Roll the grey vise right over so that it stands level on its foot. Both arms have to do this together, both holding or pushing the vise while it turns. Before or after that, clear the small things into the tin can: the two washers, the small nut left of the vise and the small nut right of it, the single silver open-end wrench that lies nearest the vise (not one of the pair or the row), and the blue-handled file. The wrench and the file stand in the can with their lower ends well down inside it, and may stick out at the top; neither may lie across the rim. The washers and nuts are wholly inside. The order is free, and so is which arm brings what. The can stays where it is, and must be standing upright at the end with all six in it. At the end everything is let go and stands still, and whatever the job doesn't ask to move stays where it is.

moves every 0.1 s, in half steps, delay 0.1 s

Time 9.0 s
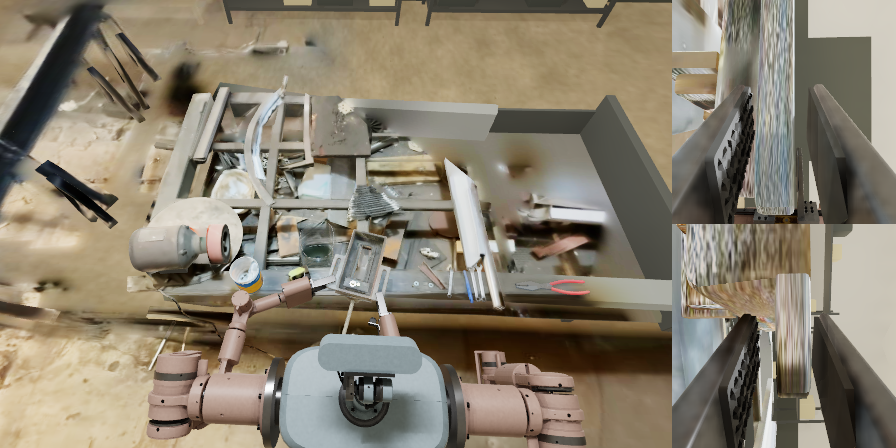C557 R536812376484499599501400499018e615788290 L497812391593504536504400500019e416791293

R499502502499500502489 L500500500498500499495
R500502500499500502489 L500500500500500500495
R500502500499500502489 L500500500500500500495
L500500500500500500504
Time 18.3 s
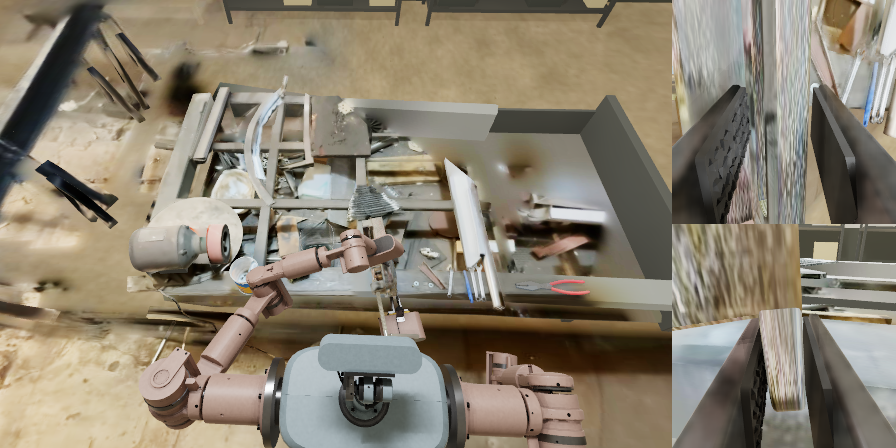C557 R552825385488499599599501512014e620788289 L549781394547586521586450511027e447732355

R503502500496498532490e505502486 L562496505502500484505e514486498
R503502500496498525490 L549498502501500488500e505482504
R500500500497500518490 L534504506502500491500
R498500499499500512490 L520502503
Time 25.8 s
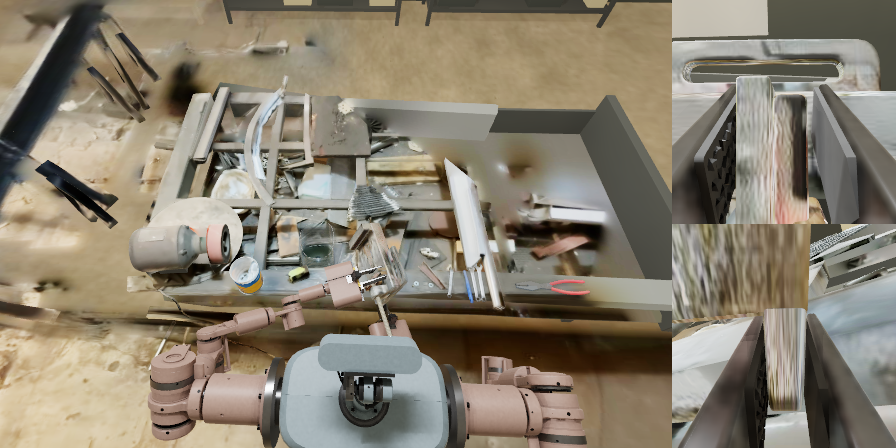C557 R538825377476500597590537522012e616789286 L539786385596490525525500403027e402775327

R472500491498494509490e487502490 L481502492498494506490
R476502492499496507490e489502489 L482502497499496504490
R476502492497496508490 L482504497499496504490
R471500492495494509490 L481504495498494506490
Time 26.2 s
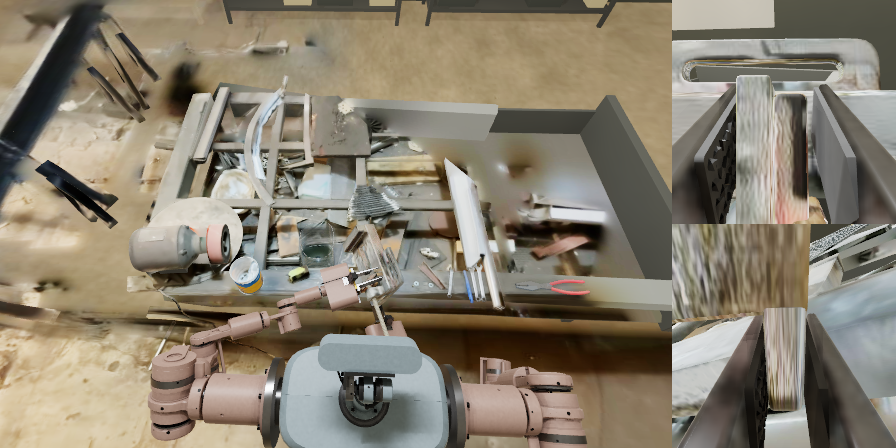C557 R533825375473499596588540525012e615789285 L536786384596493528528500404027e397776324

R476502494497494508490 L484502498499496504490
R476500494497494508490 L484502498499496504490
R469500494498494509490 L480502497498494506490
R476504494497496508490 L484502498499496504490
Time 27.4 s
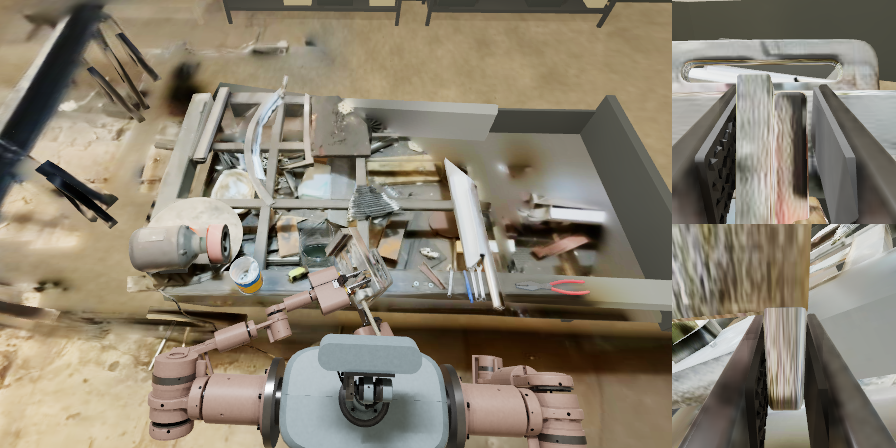C557 R519825372463500593579552532012e610789287 L526787383593506537538500407027e389779314

R474500500492494517490 L493508509495494516490
R478498503492496517490 L497508510493496515490
R483500502493496515490e490500497 L503510512492496517490
R486500502493496515490 L509510515494496518490
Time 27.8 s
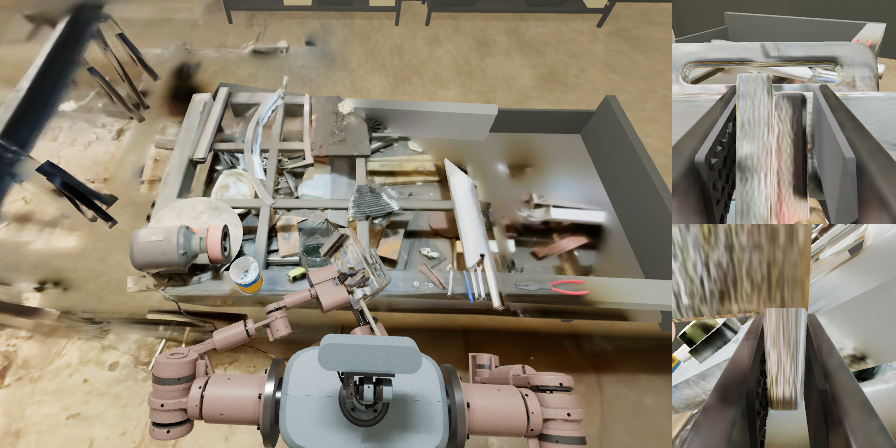C557 R514825372459501591571563531012e608789288 L525789385590517540541500409027e390779315

R492502504495498514490 L515512514494498518490
R496502502496500512490 L520514513494500518490
R498500503497500508490 L514508511496500512490
R500500503496500505490 L515506509496500512490
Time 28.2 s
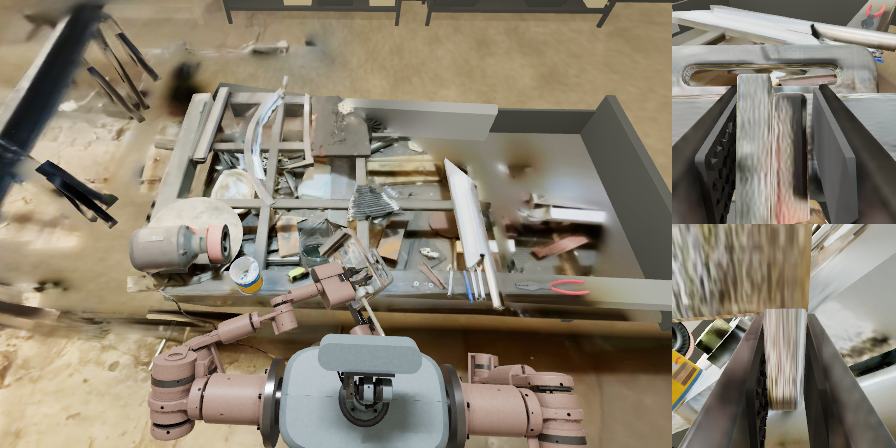C557 R512825372457500591561574528012e607789288 L528792388586531540542500409027e394777322

R500500503497500508490 L518514509493500515490
R502500504498500506490 L520512510495500514490e534490529
R503502502498500506490 L520512510495500514490e535488527
R503502502497500508490 L521516509492500517490
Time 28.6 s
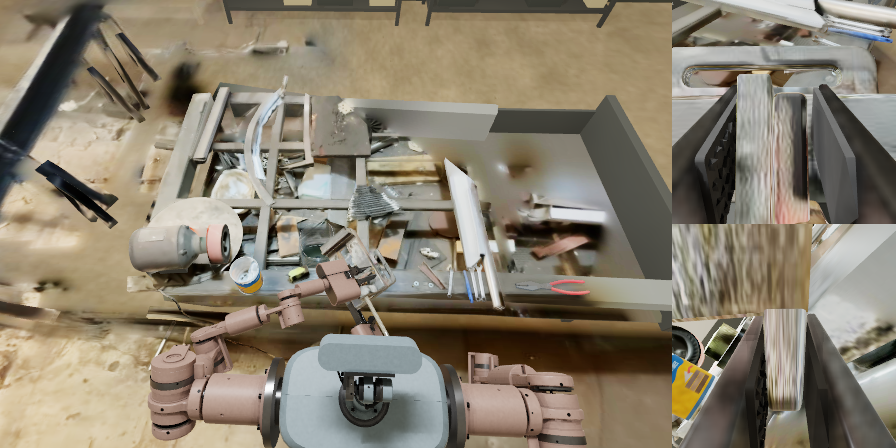C557 R512826372457501590552582524012e607789289 L531795390583541539543500410027e400774328

R502502504497500508490 L521516509492500517490
R503502502498500506490 L520514510493500515490
R503502502498500506490 L520516510493500515490
R503502502497502508490 L518518509494502518490
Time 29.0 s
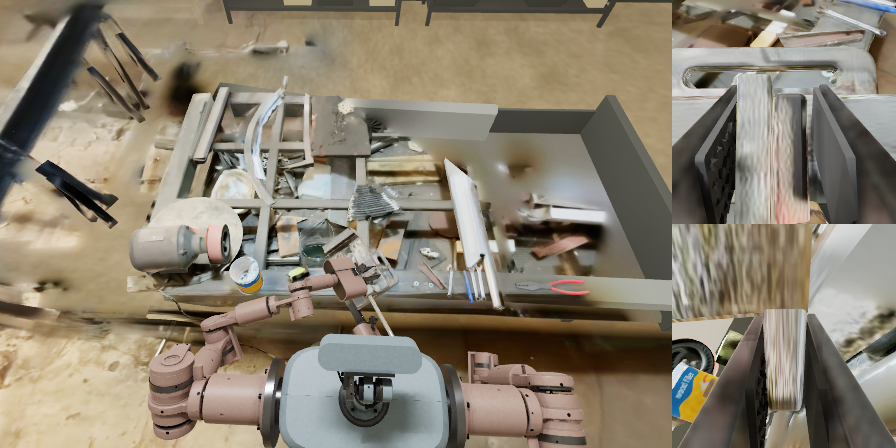C557 R512826372457501590541589519012e607789289 L535799392577553536543500410027e407770335

R503502502498502506490 L518518509494502518490
R503502502496500505490 L518518509493500515490
R505502504498500503490 L517518508493500515490
R503500502 L511508506495500509490
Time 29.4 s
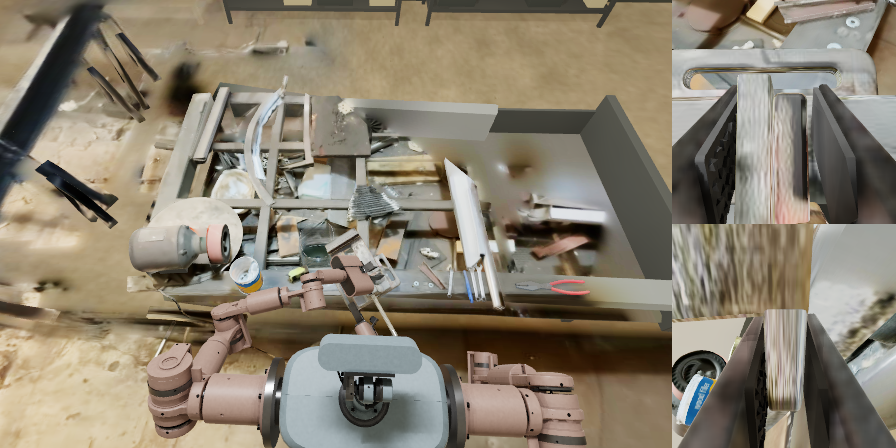C557 R512827372457501590529595513012e607789290 L538804393569564533543499410027e415764342

R503500502502500497490 L509508505497500508490
R503502502502500501490 L509514505496500512490
R503502502502502501490e496502492 L512514504496502512490
R503500502501502498490e497502490 L512512504497502510490
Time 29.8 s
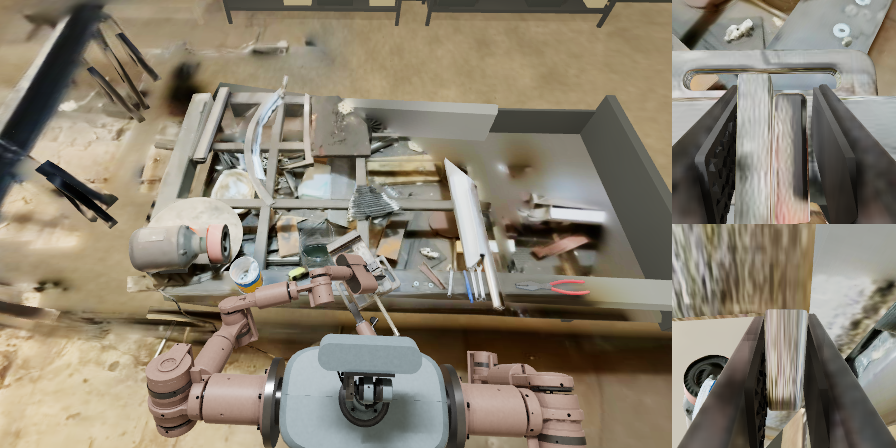C557 R512827372456501590521597510012e607789290 L540808394564571530543499410027e421760345

R505500504 L509506505498500506490
R505500504504502495490 L508504503498500506490
R503500502501502498490 L508506503498502509490
R503498502501500498490 L508508503497502508490
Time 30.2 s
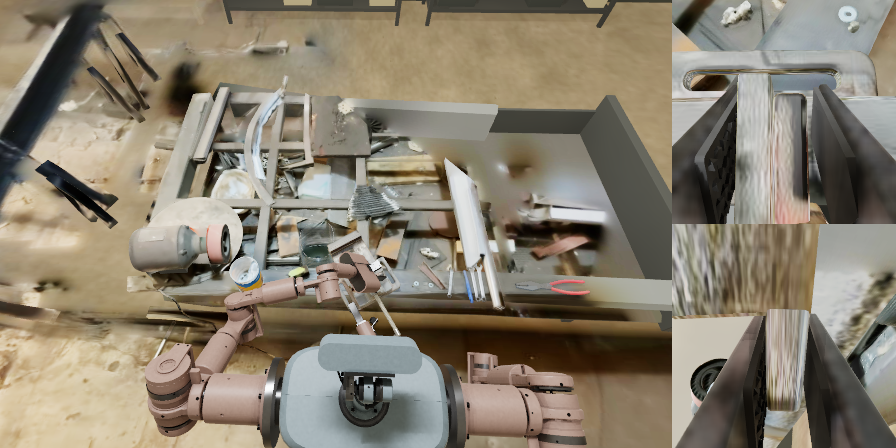C557 R512827372457501590516598507013e606789289 L541811395559576528543499410027e426757347

R505500504502500497490 L508506503498500506490
R505500504504502495490 L506504505501500506490
R505498504504502495490 L505502504499502504490e512478514
R505500504502502494490 L505502504499502504490e509476515
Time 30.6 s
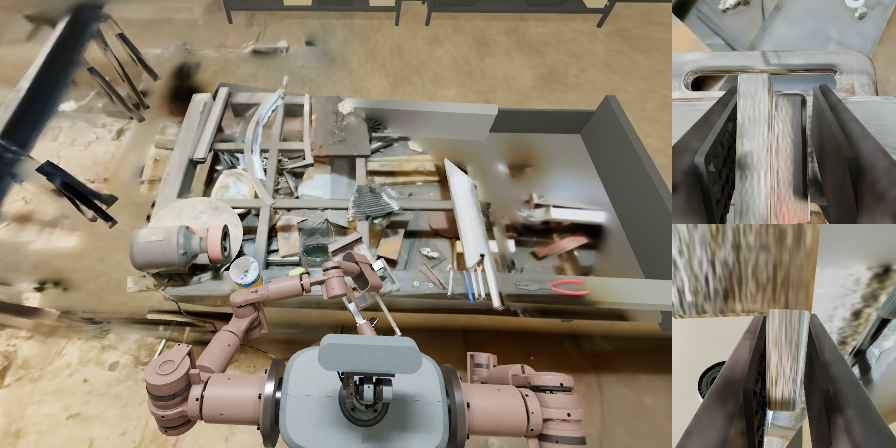C557 R512828372456501590512599505013e606789289 L541814395555579526544499410027e430754349

R505500504502502494490 L504502505501500506490
R505498504505500494490 L504498505
R503500502505500494490 L505498504
R505500504504502495490 L503500502500502503490
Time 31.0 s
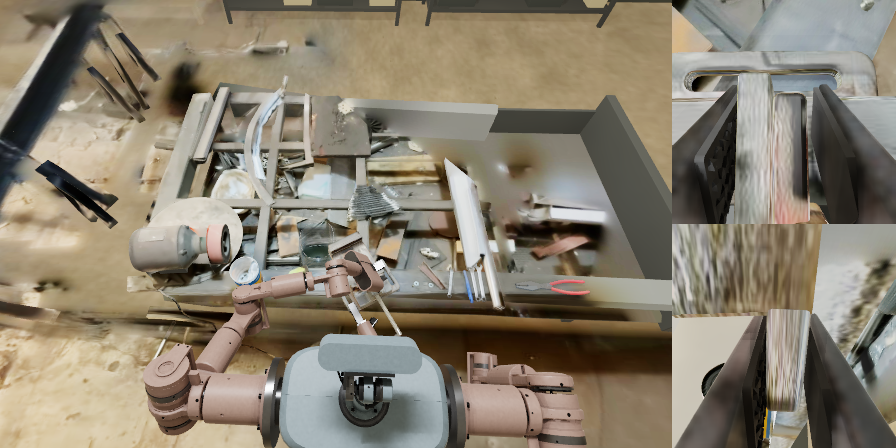C557 R512828372456501590509600503013e606789289 L542815395552581525544500410027e432751350

R505498504 L502500501e504482511
R503498502502502497490 L502500501500502503490e501482511
L500500503
R503500502502500497490 L503500502500502503490
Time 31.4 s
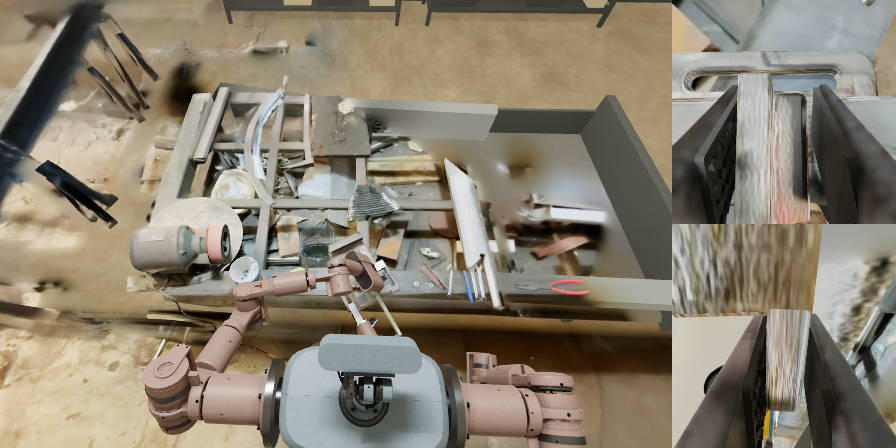C557 R511828372456501590507600503013e606789289 L542816395551582525544499410027e433749351

R503500502501500498490 L502500504
L503500502500502503490
R503500502501502498490 L503500502
R503500502500502500490 L505500504500502503490e508480509
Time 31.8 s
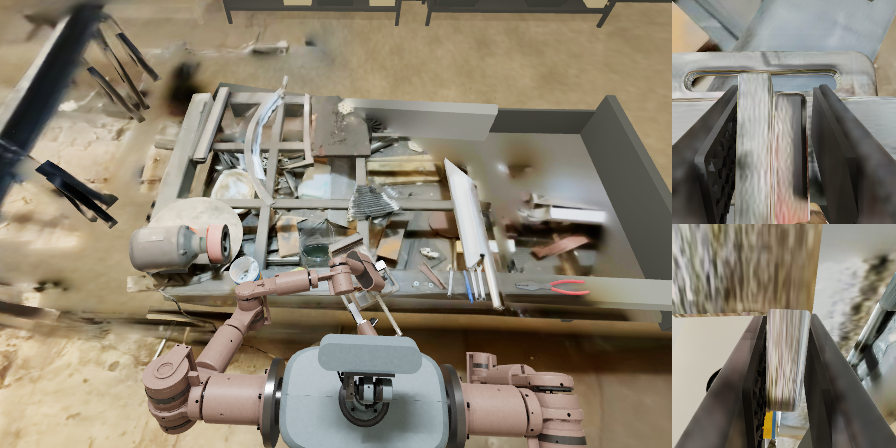C557 R512828372456501590506600502013e606789289 L542817395550584524544499410027e435748352

L502500504e507478511
R504500501500500500490 L500500503500502503490
L499502502
R502500501502500501516 L501500498502502501514
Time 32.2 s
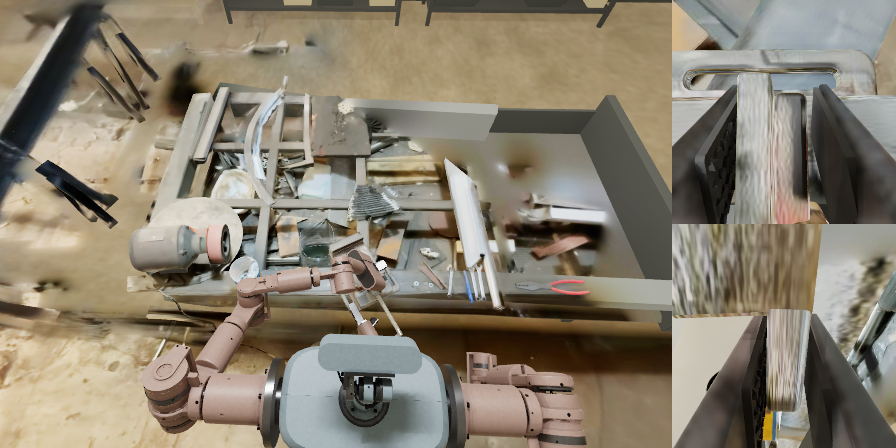C557 R512828372457501590505600501014e606789289 L542817396548584523544500410027e436745353

R502500501502500501516 L500500500502502501511
R502500501500500500507
hold
hold
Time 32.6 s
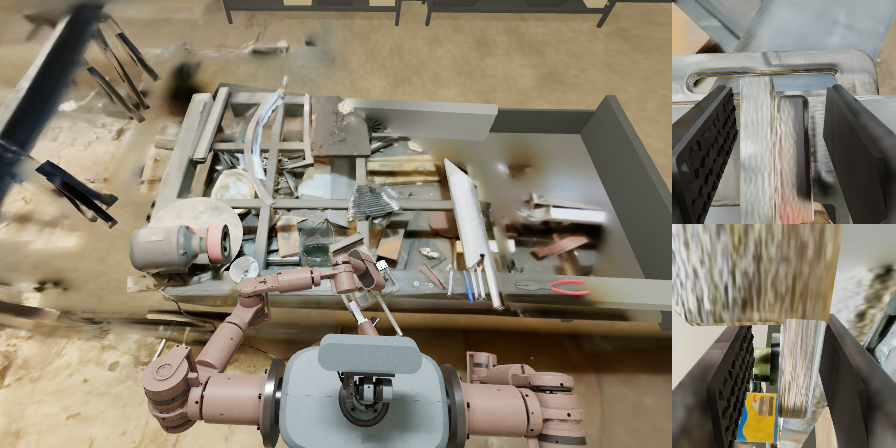C557 R512827373457500590506600503029e606789289 L543817396548584523542501409038e436745353

hold
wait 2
L498500499
R502500501 L497500498
R503498502
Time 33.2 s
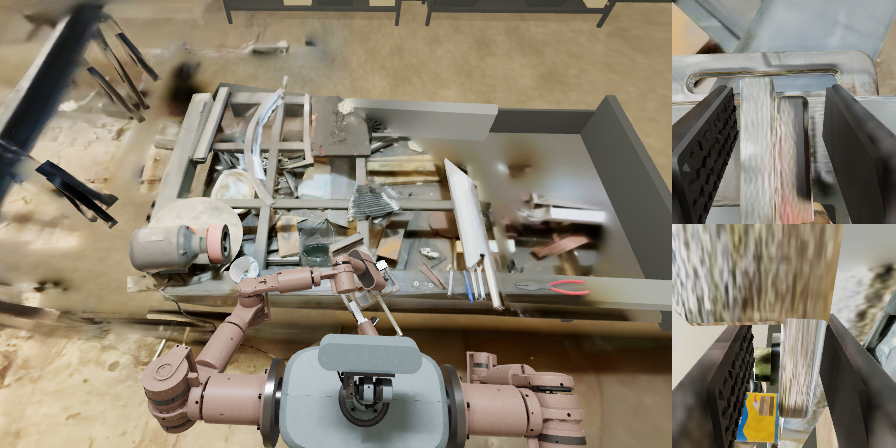C557 R512827373457500590505600503029e606789289 L543817396548584523542501409038e436745353

hold
hold
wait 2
R502502494500500500509 L498494499
R506504489500500500509 L500486500
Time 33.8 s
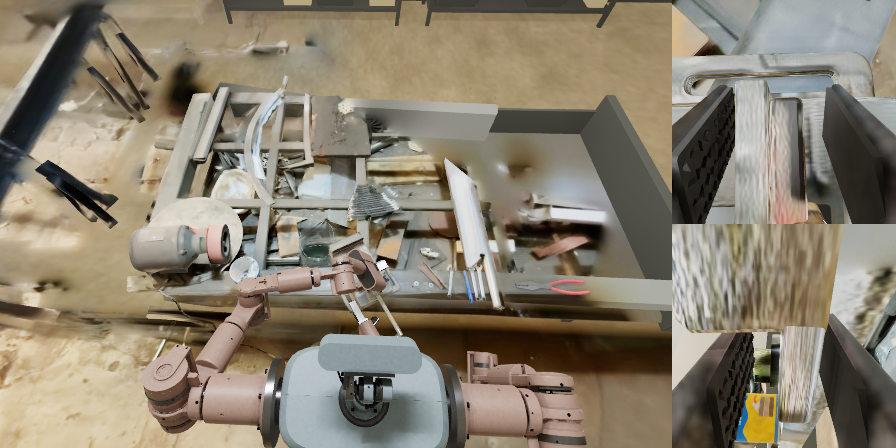C557 R513827373457500590505600503032e607789289 L543816395549584523542501409038e436745353

R510504477 L499470502
R513504470 L498458503
R518500461 L480456502498500506500
R519494456498500499500 L463456502495502509500
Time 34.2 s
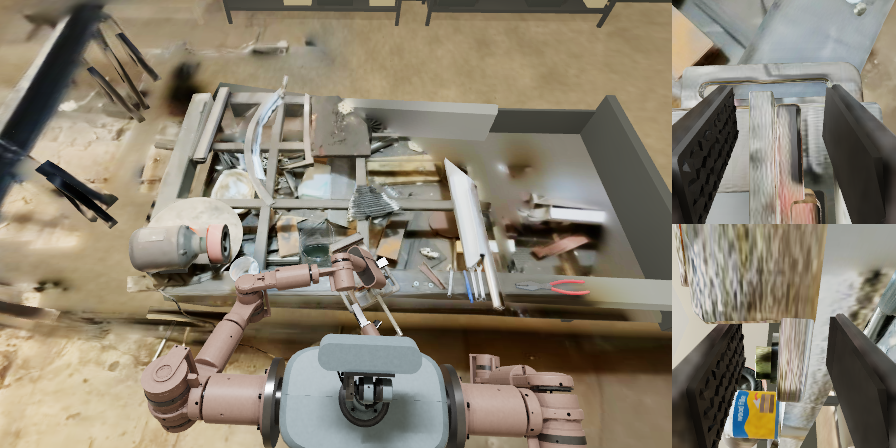C557 R515827369457499590505600503037e610789287 L542810395548585523542501409038e435742355

R513474460491496495500 L440464502496504512500e468456526
R506454466486492492500 L419474503495504516500e460456525
R496426482483486489500 L402484502493504522500
R489410491483480487500e567492466 L396488500490504523500
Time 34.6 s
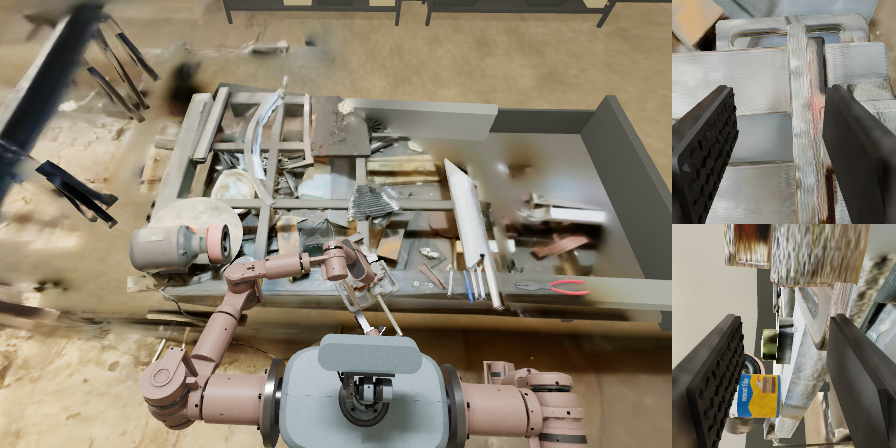C557 R516819361453508588512599498037e621789283 L528804395539591518540501408038e429734360

R488404516489468484500e567484499 L396492500491504521500
R492406537498462480500 L396496500491504521500
R494414566508452476500 L402514500492504524506
R495416582516444477500 L406528501492504524506
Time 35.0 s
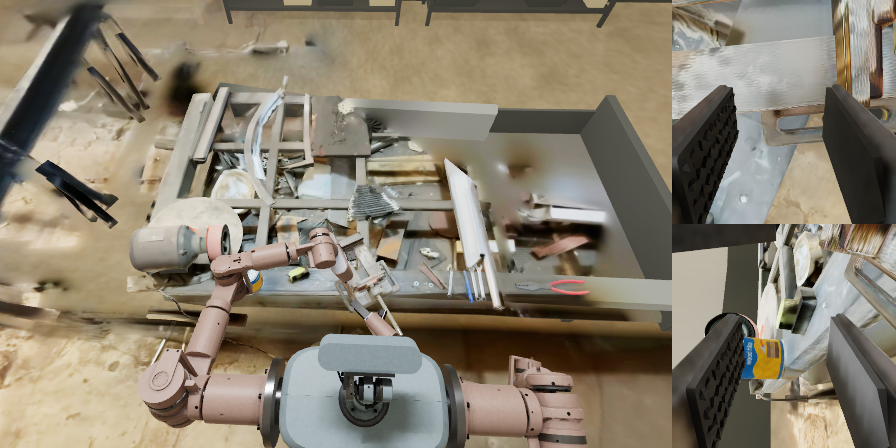C557 R513801365435521573529596499037e635782289 L506803395523597510536501407040e421728362

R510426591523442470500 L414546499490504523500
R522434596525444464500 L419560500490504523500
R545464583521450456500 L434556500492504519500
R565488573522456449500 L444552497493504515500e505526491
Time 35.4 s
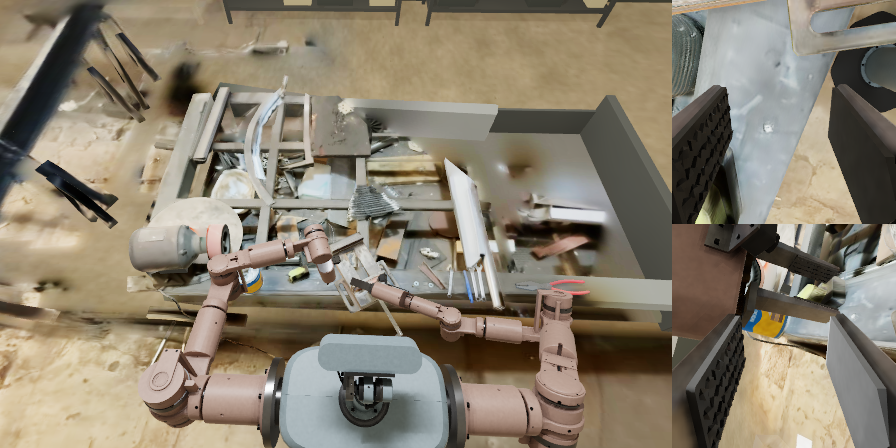C557 R515789380415531543545585527037e651750328 L489812395507600503532501405043e419729363

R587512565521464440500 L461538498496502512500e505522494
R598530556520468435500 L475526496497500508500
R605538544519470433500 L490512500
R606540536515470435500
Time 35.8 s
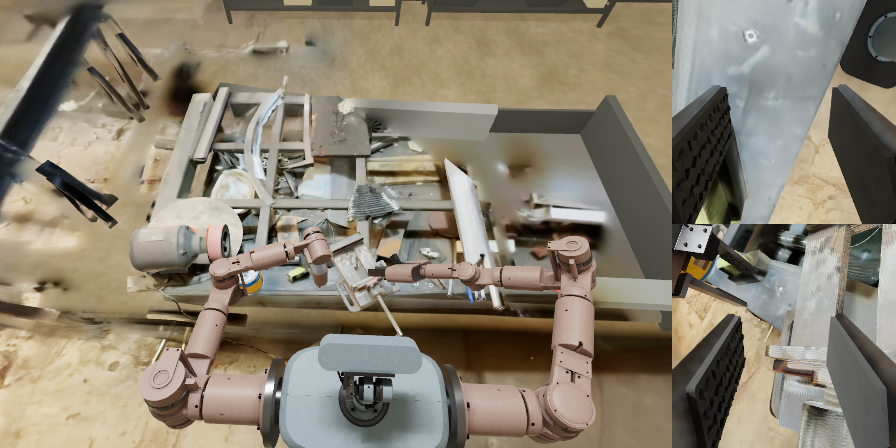C557 R533795391426562527566555551037e648706346 L481819395500600500530500405043e419732361

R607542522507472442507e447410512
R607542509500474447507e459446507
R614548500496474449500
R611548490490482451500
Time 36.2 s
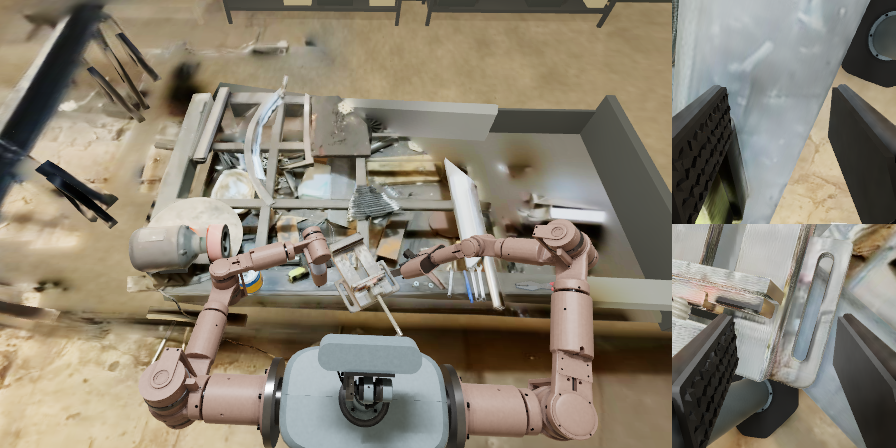C557 R557805394453587517571525566044e637686350 L480819395500600500531500405043e419732361

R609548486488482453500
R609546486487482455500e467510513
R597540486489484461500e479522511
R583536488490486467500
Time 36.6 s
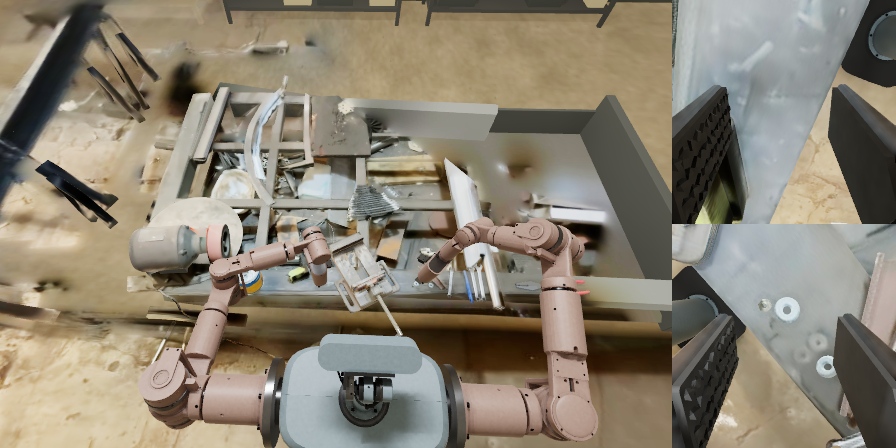C557 R580814392484599505567507574044e628683352 L480819395500600500530500405043e419732361

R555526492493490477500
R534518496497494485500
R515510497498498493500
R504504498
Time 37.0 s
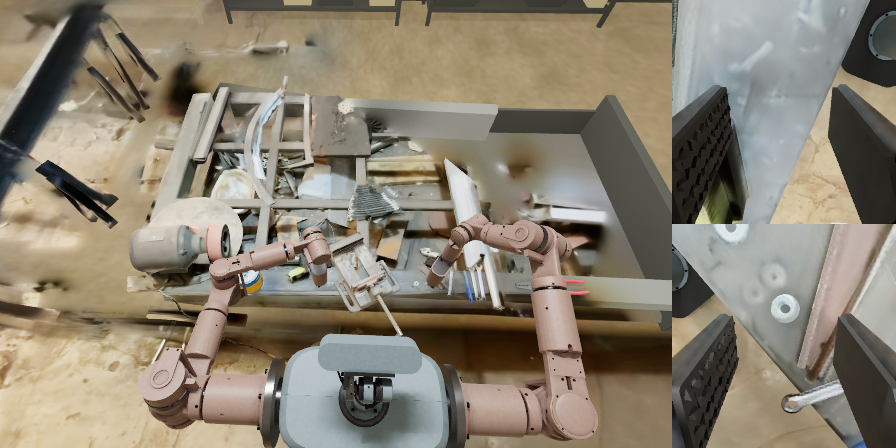C557 R591819391499600500563501578044e624686354 L480819395500600500530500405043e419732361

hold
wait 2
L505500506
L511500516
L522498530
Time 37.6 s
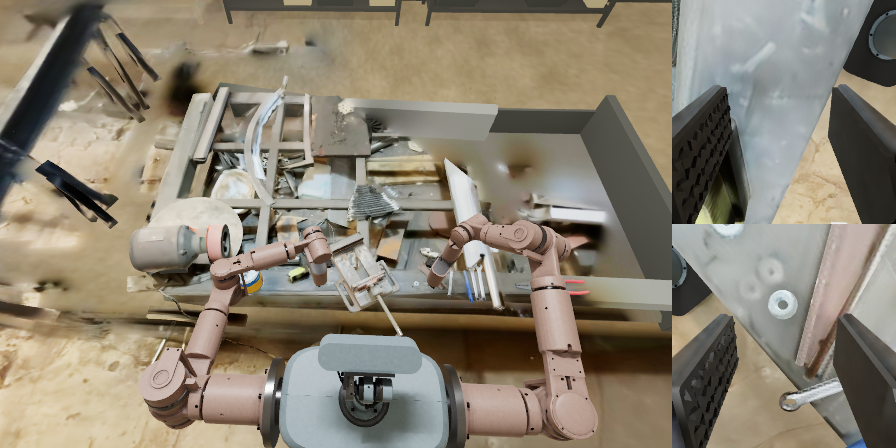C557 R591819391500600500563500578044e623686354 L481820396499600500530500405043e421732361

L531498539
L535498543
L535498543
L528498529
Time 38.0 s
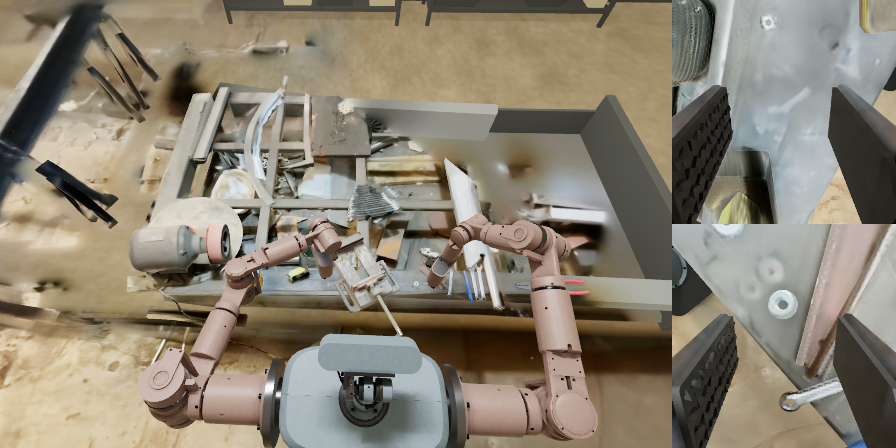C557 R591819391500600500563500578044e623686354 L486820404499600500530500405043e432730360

L522498520
L513500510
L504500501
hold
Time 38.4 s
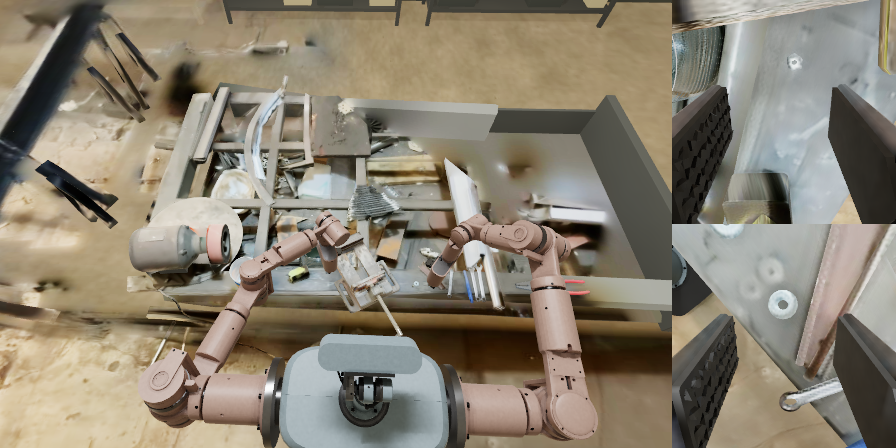C557 R591819391500600500563500578044e623686354 L489820408499600500530500405043e441728359

hold
hold
hold
R500500500500492500487 L504504501500498500479
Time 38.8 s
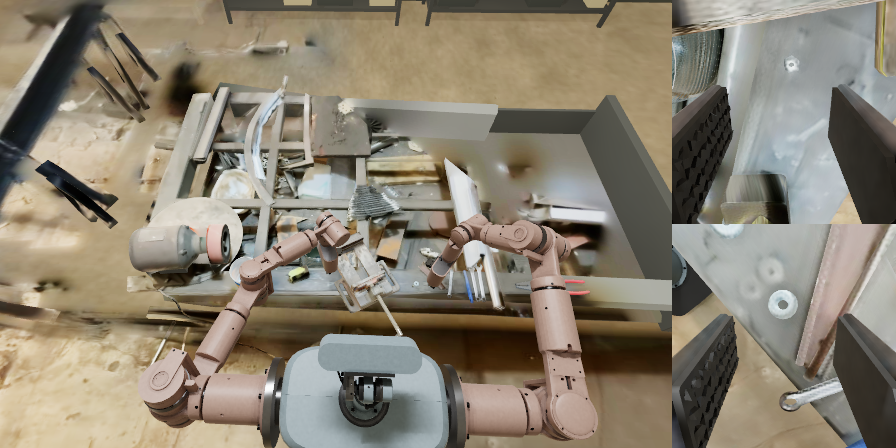C557 R591819391500600500563500578044e623686354 L490820407499600500530500405043e442728358

R500502500500484500487 L508510499500498500479
R497506500500472500495 L512522497499500502492
R496506499500460500500 L515530497
R496510499500450500500 L516534495
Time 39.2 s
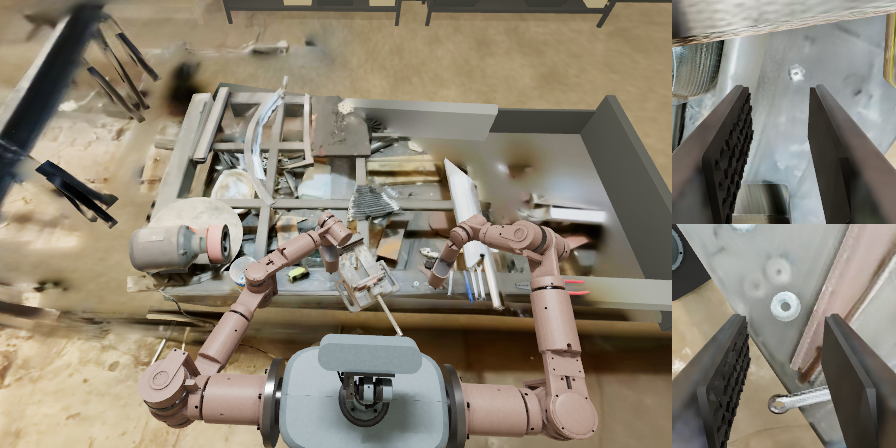C557 R591820391500600500548500588033e624687354 L491823408499600500531500405024e446729356

R494512501500440500500 L516536495
R494512501500438500500e518528499 L511528496e533508480
R494512501500438500500e521530499 L506518495e516504489
R494512501502436501500 L500508500e502504497
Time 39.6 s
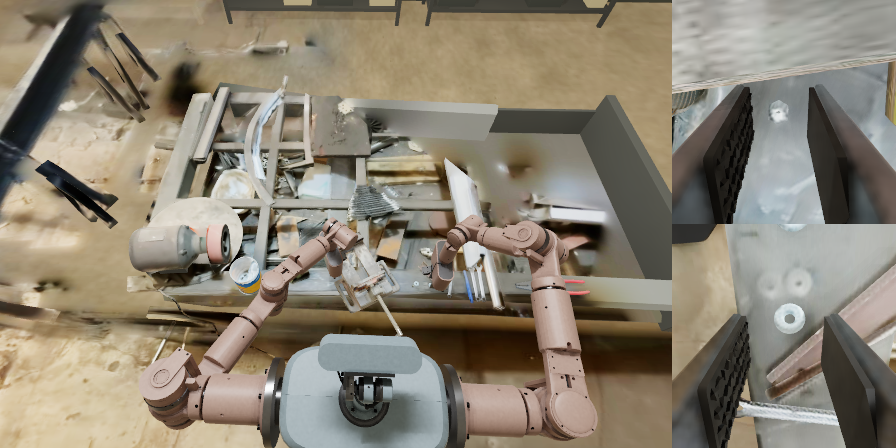C557 R590822391500600500504500600032e625691355 L493829407499600499531499405024e456731351

R493512499500438500500 L500504500
R496516499500446500500
R496520499499454502500
R498520499499468502500
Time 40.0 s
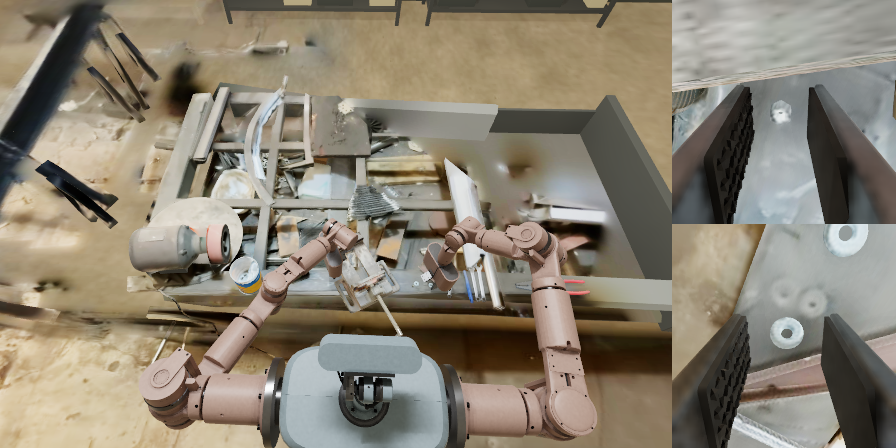C557 R589825391500600500459500591032e627696355 L493830407499600499531500405023e457731351

R498520499500480500500
R498518499500488500500
R500514500e506522499
R500510500e506516499
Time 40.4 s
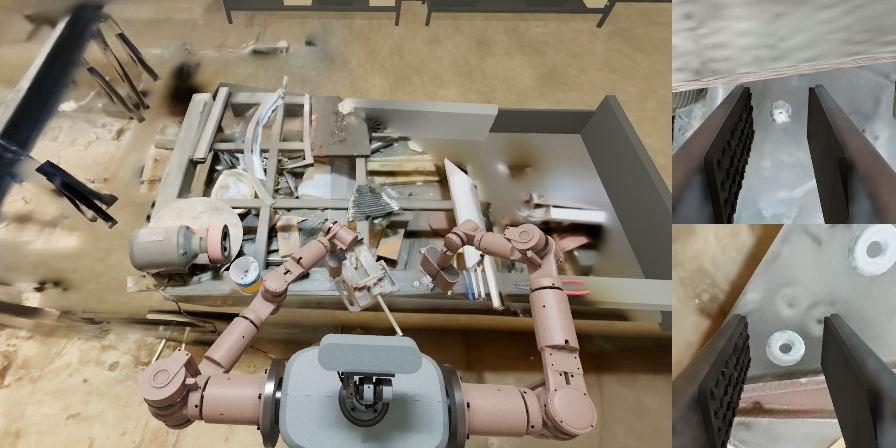C557 R588829391500600500447500585032e627699355 L493830407499600499531500405023e457731351

R498504499
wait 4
R500504500
R500506500
hold
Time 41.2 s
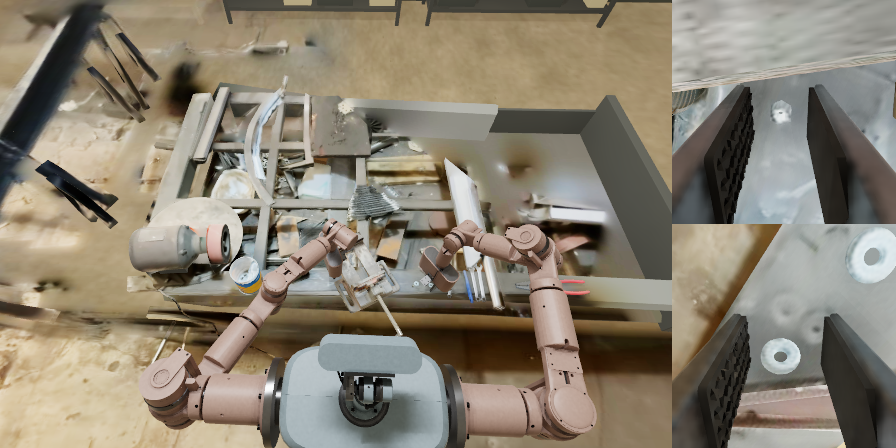C557 R588830391499600500447500585032e628701355 L493830407499600499531500405023e457731351

hold
hold
hold
R500502500500500500480 L502500501500500500483
R500502500500500500480 L502500501500500500483
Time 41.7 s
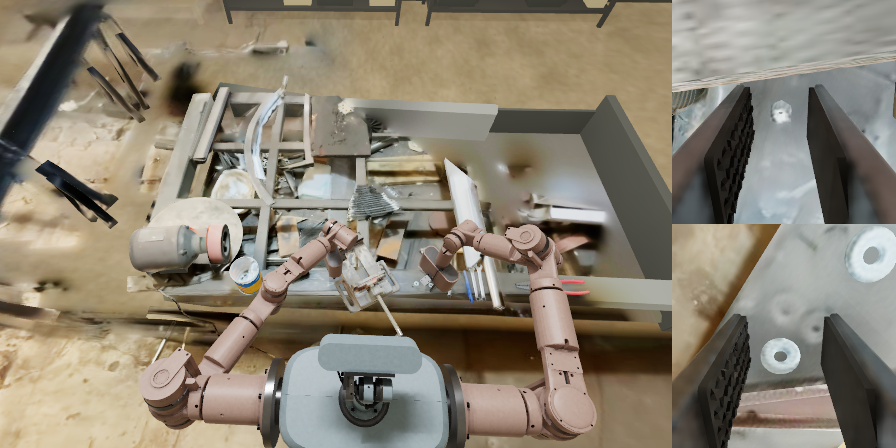C557 R588830391499600499447500585027e628701355 L493830407499600500531500405017e457731351

R504500505501500498491
R502500504501498498495
hold
hold
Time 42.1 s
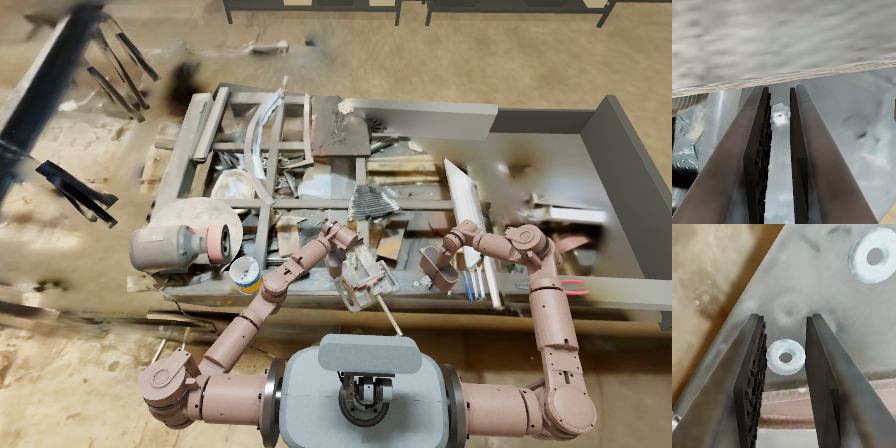C557 R588830390500600499447501585017e627701355 L493830407499600500531500405007e457731351

R500500500502500501506
hold
hold
hold
hold
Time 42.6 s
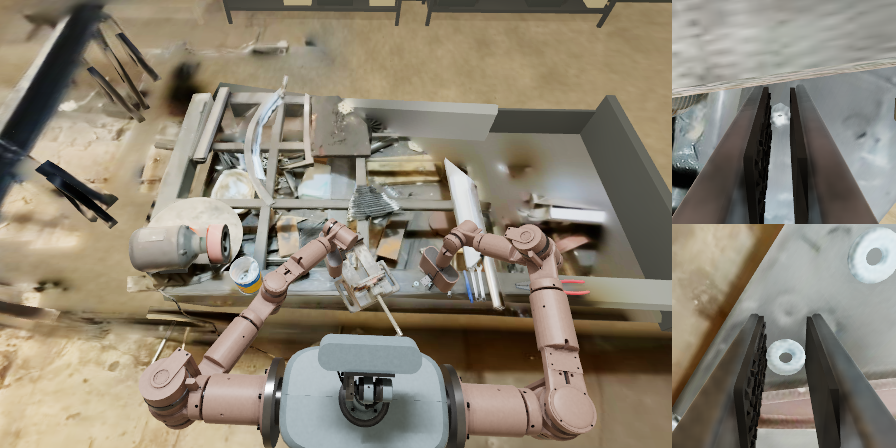C557 R588830390500600500447500585017e628701355 L493830407499600500531500405007e456730351

R500488503 L500488500
R499478502 L500478500
R486460502500510500500 L494458501
R475448503500520503500 L489440501e416454554
R452444506501536506500 L460430502501502498500
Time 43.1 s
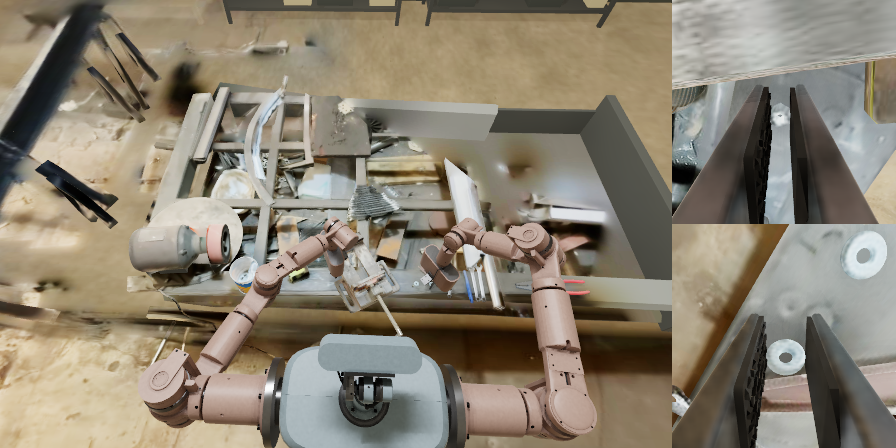C557 R587825390499600499452500588017e627697355 L494824406499600499531499405007e448726356

R432444506499550507500 L439426501502500497500
R415450505500558510500e473480502 L411436494504500495500
R407456506501566511500e469486504 L392444490505500494500
R404460507501568511500 L377450489503500492500
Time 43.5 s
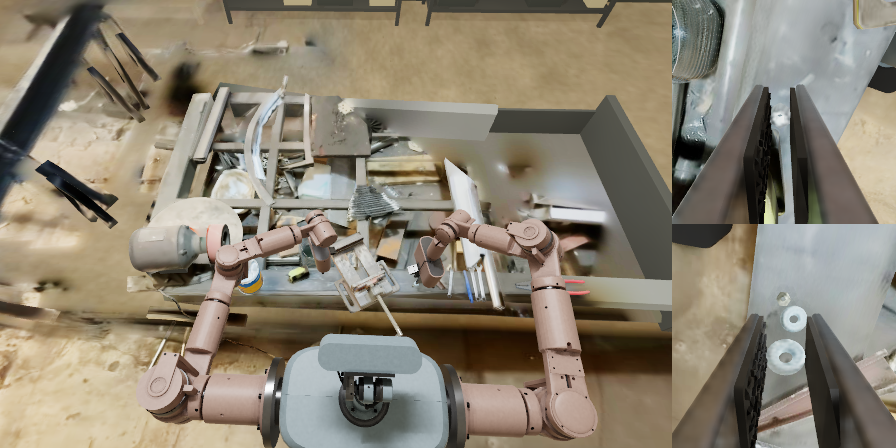C557 R572814391493600501493499600017e622691355 L481811404502600500530500405007e423717364

R404460507500568510500 L371454486503500492500
R400464506501560511500 L371456484503498492500e347502472
R395466505503554510500 L369456482502498491500e355508459
R385476505504538511500e445508503 L374456483502498491500
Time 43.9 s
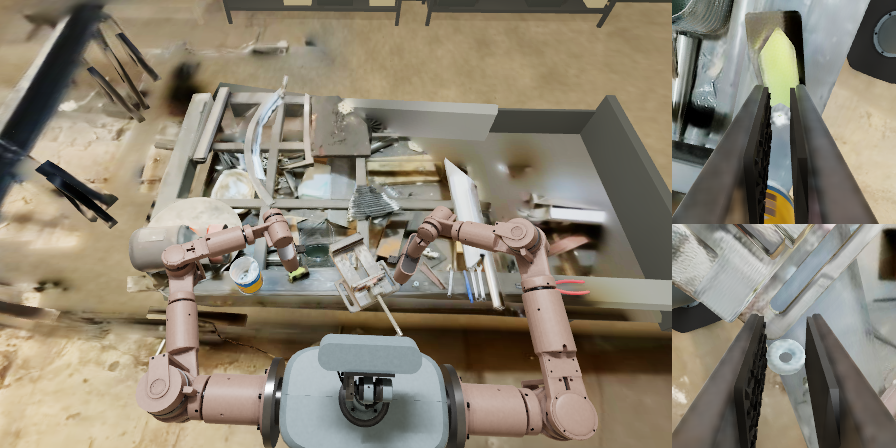C557 R552806392487599506543500590017e612687355 L456800400508600503530500405007e390714361

R375484504507524513500e446524504 L372456482502498494500
R365490502508510516500 L369462487502498494500
R362498499511500516500 L371468491502498494500
R364514499510498513500 L383492498e424516438
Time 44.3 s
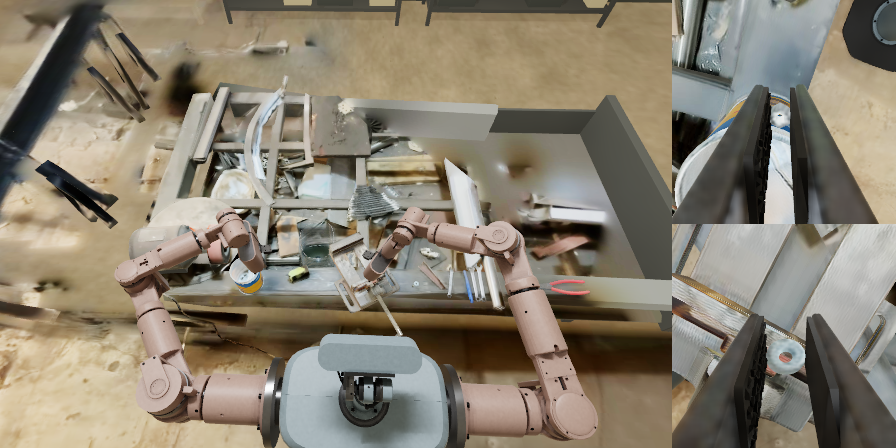C557 R526802394479597515557500582017e599690355 L430793397512599503529500404007e366714350

R371528496509498512500e431572495 L400510501e444524449
R382550492505500509500e433596491 L432546500
R391570487504498508500 L459570501
R411578487 L486588502
